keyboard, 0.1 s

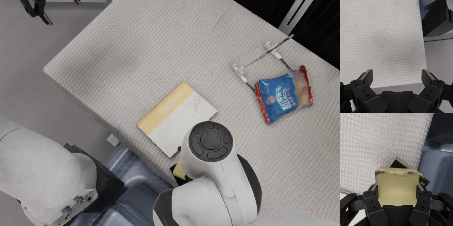R 68 751 98, 1 100 -1, -46 0 -89, 58. L -279 602 491, 19 96 -19, -70 0 -71, 85. Camera 828, 0 94 33, 100 0 0

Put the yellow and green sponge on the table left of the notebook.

R> r3 x40
